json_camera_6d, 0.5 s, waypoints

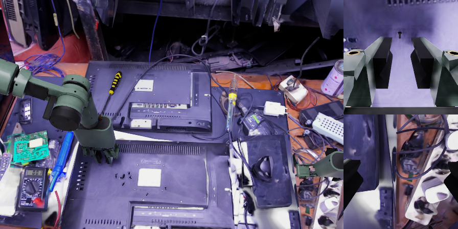R 403 172 904, 1 34 94, 100 7 -3, 75. L -196 127 943, 0 56 83, 100 8 -5, 19. Camera 967, 0 -56 -83
{"right": {"position": [0.403, 0.172, 0.904], "rotation": [0.076, -0.936, 0.343, 0.997, 0.070, -0.032], "gripper": 0.075}, "left": {"position": [-0.196, 0.127, 0.943], "rotation": [0.096, -0.823, 0.560, 0.995, 0.079, -0.055], "gripper": 0.019}}

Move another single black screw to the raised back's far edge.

{"right": {"position": [0.406, 0.170, 0.904], "rotation": [0.077, -0.936, 0.343, 0.997, 0.070, -0.032], "gripper": 0.075}, "left": {"position": [-0.083, 0.205, 0.898], "rotation": [0.548, -0.694, 0.467, 0.837, 0.453, -0.308], "gripper": 0.021}}
